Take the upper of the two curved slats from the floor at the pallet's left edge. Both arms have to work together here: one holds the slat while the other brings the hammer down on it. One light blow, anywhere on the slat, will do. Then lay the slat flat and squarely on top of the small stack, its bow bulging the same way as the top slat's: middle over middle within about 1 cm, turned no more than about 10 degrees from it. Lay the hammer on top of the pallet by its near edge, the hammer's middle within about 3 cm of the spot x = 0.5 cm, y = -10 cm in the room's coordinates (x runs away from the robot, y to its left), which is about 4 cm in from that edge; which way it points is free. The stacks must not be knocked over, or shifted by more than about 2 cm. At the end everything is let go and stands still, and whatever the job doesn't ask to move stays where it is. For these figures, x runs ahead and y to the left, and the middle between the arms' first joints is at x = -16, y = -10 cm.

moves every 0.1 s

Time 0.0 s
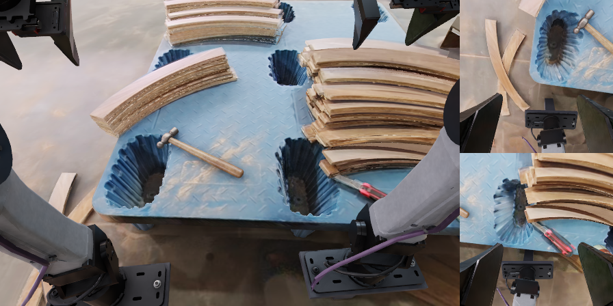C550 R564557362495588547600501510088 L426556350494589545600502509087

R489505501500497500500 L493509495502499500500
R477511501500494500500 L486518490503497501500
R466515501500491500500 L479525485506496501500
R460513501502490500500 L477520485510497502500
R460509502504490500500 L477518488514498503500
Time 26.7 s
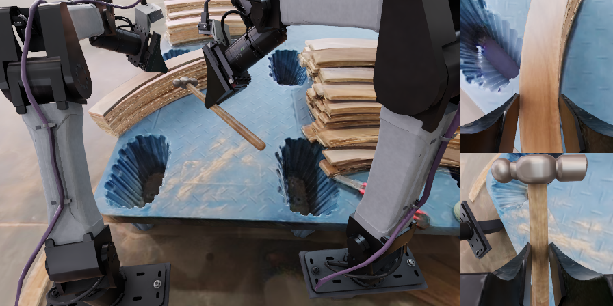C550 R487594364426567501546550573020 L450605426559558556568502426046

R505537467505489489490 L499498495
R504538466506488489490 L499498496
R504539467507488489490 L499498496
R504536471506489490490 L499498496
R504537469507489488490 L499498496
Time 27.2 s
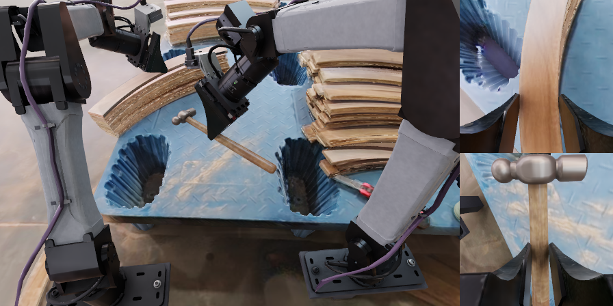C550 R488604350436577500542535584020 L450605426559558556568501427046

R505539469508488488490 L499498496
R505537471507489488490 L499498496
R506539470507489487490 L500498497
R507540470508490487490 L500498498
R508540471507490487490 L500499498
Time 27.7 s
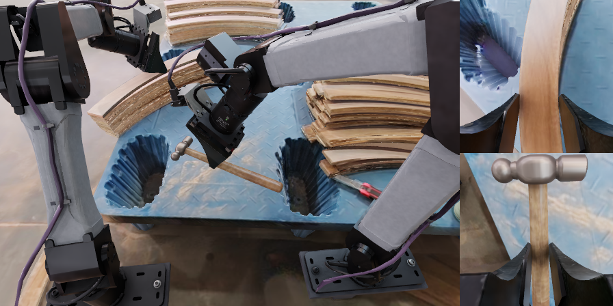C550 R489614338447585503534518592020 L450605426559558556568501427046

R509541472506491488490 L500498498
R509540479506493489490 L500498498
R509538482505494490490 L500499498
R509534484504495491490 L500499498
R508530487503496492490 L500498498
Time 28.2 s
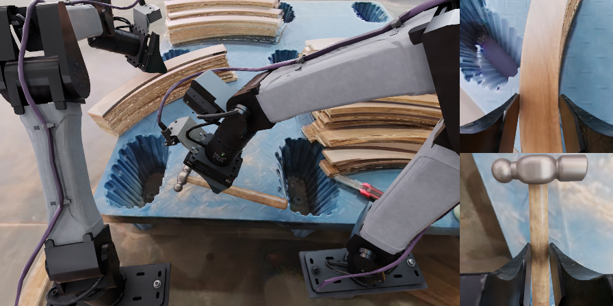C550 R490623329455589506527507596020 L450605426559558556568501427046

R508527490502497493490 L500498498
R509525491501497493490 L500499498
R509525491500498494490 L500499498
R510525490499498493490 L500498498
R511526490498498493490 L500499498
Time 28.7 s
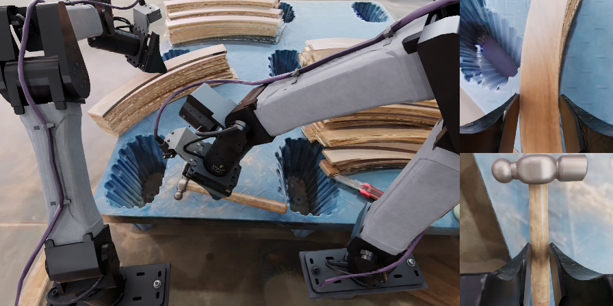C550 R490626327457590510524501597020 L450605426559558556568501427046

R511526489498498493490 L500498498
R512528489498499493490 L501499498
R512526490497499492490 L500498498
R512523492497499493490 L500499498
R511521494497500493490 L500499498
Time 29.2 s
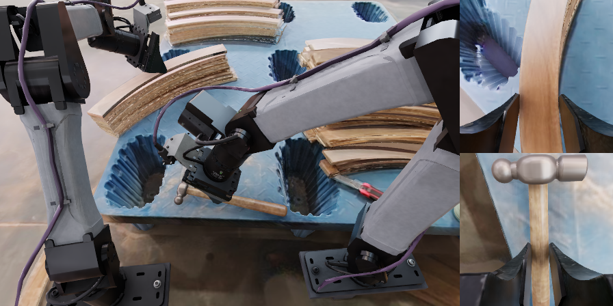C550 R490627326457590511523499597020 L450605426559558556568501427046

R512522493496500493490 L501498498
R512522493496500493490 L501498498
R512522492496499493490 L500499498
R512522492496499493490 L500498498
R512522492496499493490 L501498498
R513522492496499493490 L501499498
R513522492496499493490 L501499498
R512520493496499493490 L500499498
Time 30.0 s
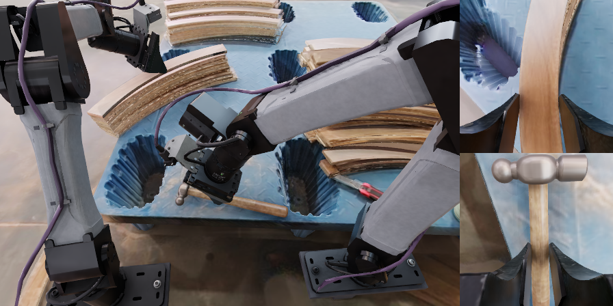C550 R490628326457590511523499597020 L450605426559558556568501427046

R510518494496499494490 L500499498
R509518494496499494490 L501498498
R509518494496499494490 L501498498
R509518494496499494490 L500498498
R509518494496499494490 L500498498
R509518494496499494490 L501498498
R509516494497499494490 L500498498
R508511495498499496490 L500498498
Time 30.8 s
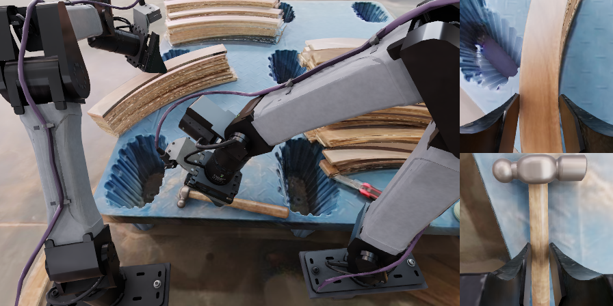C550 R491630326459591510523500597020 L450605426559558556568501427046

R507511495498500496490 L501499498
R507511495498500496490 L501498498
R507511495498500496490 L500498498
R507511495498499496490 L500499498
R507511495498499496490 L500498498
R507511495498499496490 L500499498
R507511495498500496533 L501498498499500500534
R507511495498500496533 L500499498499500500534
R508511495498500496527 L501498498499500500529
R508509495498500496500 L501498499
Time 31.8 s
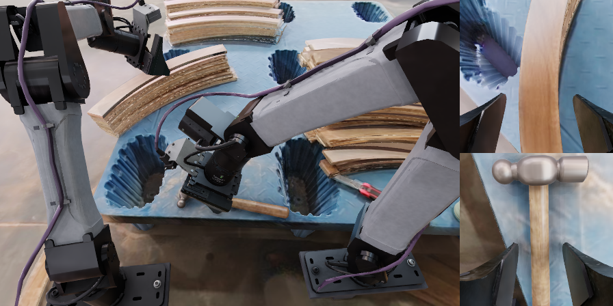C550 R491631326459591510523500597052 L450605426559558556568500427078

R508508495498500496500 L501498499
R508508495498500496500 L501498499
R508508495498500496500 L501498499
R508499495498500496500 L499486497
R508489495498500496500 L497475495
R508471495498500496500 L491454491
R507454496498500497500 L485434490503501501500
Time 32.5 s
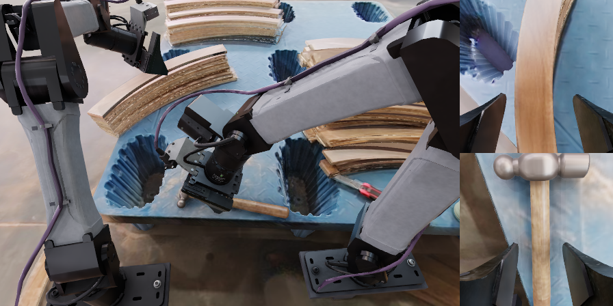C550 R491628326460591509523500597052 L448601423559560554569496428078

R506441497 L477427482505502502500
R509440495498500497500 L472431473504502502500
R515452491497500494500 L475450469501503502500
R518464489496500492500 L480465472499504502500
R519480489495500492500 L492483481499504501500
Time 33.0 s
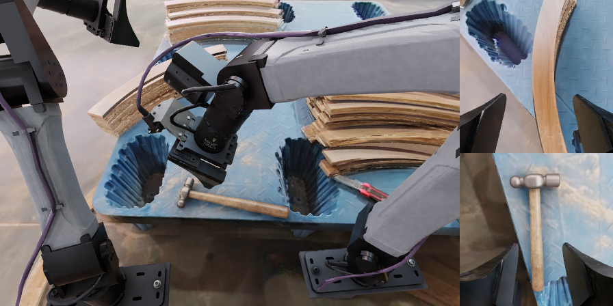C550 R488607327457590511523499597052 L437578416558558558571500429078

R518490490496500493500 L501494488499505501500
R515495491497500495500 L504499493499504501500
R512495493498500496500 L504499497500504502500
R510494494498500497500 L503498499502503502500
R509494495499500497500 L503496501503503502500
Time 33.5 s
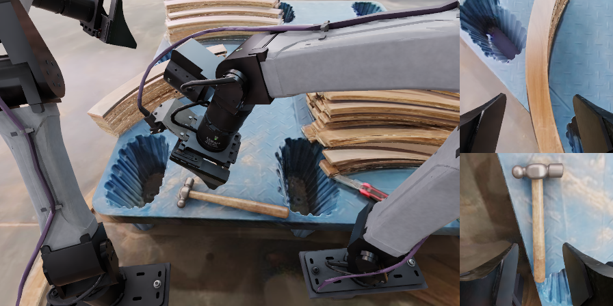C550 R490607326461591509523500597052 L437578413559559555570497428078

R509494495 L502496502503503502500
R508494496 L503496502503503502500
R508494496 L502496502503503502500
R508494496 L502496502503503502500
R508494496 L503496502503503502500
R508494496 L503496502503503502500
R506494496 L502496502503503502500
